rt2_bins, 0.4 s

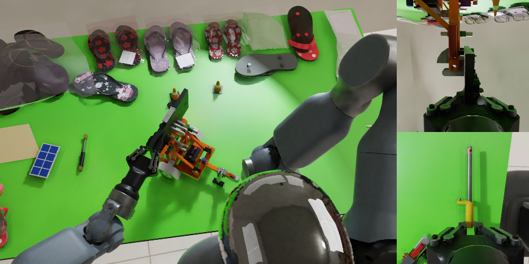R 270 -113 28, 0 4 -100, -100 -4 0, 14. L 449 115 234, 78 -61 13, 62 79 1, 12. Camera -38 104 1206, 43 -8 -90, -18 -98 0

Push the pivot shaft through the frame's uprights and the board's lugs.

0 129 128 140 128 127 128 255 128 128 128 128 128 128 255
